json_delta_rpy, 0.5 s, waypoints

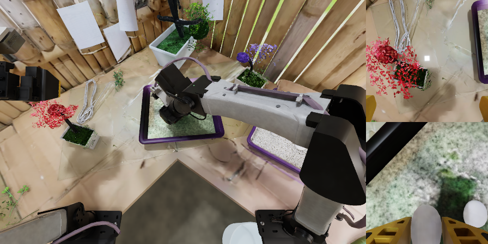R 351 65 86, 35 36 -87, 73 -69 1, 26. L 272 348 307, 46 -2 -89, -3 -100 1, 94. Camera 48 15 560, 49 0 -87, 0 -100 0

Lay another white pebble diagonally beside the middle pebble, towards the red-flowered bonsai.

{"right": {"position": {"x": -1.1, "y": 8.8, "z": -37.2}, "rotation": {"roll": -0.3, "pitch": 0.7, "yaw": 1.1}, "grip": 0.00}, "left": {"position": {"x": 0.0, "y": 0.0, "z": 0.2}}}
